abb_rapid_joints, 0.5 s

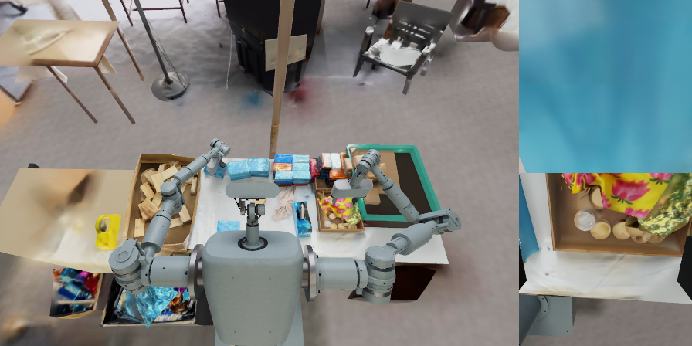R joints -1 37 59 -118 75 119 46, 377 -405 240, -3 0 -100, 4 -100 0, 88. L joints -25 92 -1 -29 -69 73 72, 678 258 23, 8 12 -99, -95 31 -4, 78. Camera -155 -38 1474, 49 2 -87, 1 -100 -2
T_ROB_R: MoveAbsJ [-0.7,37.4,58.8,-118.2,75.1,118.7,46.2], vmax, fine, tool0;
T_ROB_R: g_MoveTo 87.9;
T_ROB_L: MoveAbsJ [-25.0,91.9,-0.7,-29.5,-69.2,73.0,72.4], vmax, fine, tool0;
T_ROB_L: g_MoveTo 78.4;

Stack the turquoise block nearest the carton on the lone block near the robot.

T_ROB_R: MoveAbsJ [-0.9,37.1,58.8,-118.3,75.2,118.6,46.2], vmax, fine, tool0;
T_ROB_R: g_MoveTo 86.8;
T_ROB_L: MoveAbsJ [-31.8,87.9,-4.0,-41.3,-69.7,83.2,67.4], vmax, fine, tool0;
T_ROB_L: g_MoveTo 72.1;
